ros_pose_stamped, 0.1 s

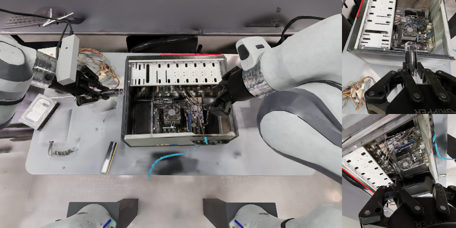R 395 -109 298, 14 36 -92, -92 39 2, 61. L 440 239 234, 6 -60 -79, -99 -12 2, 28. Camera 169 20 797, 33 -1 -94, 1 -100 1
right_pose: {position: {x: 0.3953, y: -0.1088, z: 0.2975}, orientation: {x: -0.538, y: 0.819, z: 0.117, w: 0.161}}
right_gripper: {position: 0.0606}
left_pose: {position: {x: 0.4399, y: 0.2388, z: 0.2343}, orientation: {x: 0.711, y: -0.626, z: 0.234, w: 0.219}}
left_gripper: {position: 0.0278}

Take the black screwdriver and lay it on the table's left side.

right_pose: {position: {x: 0.3964, y: -0.1124, z: 0.2936}, orientation: {x: -0.540, y: 0.819, z: 0.104, w: 0.161}}
right_gripper: {position: 0.0605}
left_pose: {position: {x: 0.4260, y: 0.2846, z: 0.2349}, orientation: {x: 0.740, y: -0.588, z: 0.253, w: 0.205}}
left_gripper: {position: 0.0000}
